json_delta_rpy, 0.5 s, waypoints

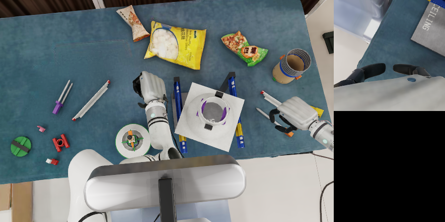R 330 -387 170, -18 38 -91, 90 44 0, 12, tips 3 103 113, -13 117 145, -18 69 92, -34 75 80, -50 77 69. L 471 45 210, 5 38 -93, 96 -28 -6, 55, tips 0 90 128, 16 137 147, 20 69 88, 37 74 78, 53 78 69. Camera 199 -6 1119, 22 -3 -97, -11 -99 0

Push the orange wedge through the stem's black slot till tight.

{"right": {"position": {"x": -0.1, "y": 0.1, "z": 0.2}, "grip": 0.16, "thumb": {"thumb_x": 0.0, "thumb_y": 0.1, "thumb_z": -0.2}, "index": {"index_x": 0.0, "index_y": -0.5, "index_z": -0.2}}, "left": {"position": {"x": -85.3, "y": 32.7, "z": -53.5}, "rotation": {"roll": 14.9, "pitch": 4.6, "yaw": 15.4}, "grip": 0.59, "thumb": {"thumb_x": -0.1, "thumb_y": 0.7, "thumb_z": -0.6}, "index": {"index_x": 0.0, "index_y": -0.1, "index_z": 0.0}}}
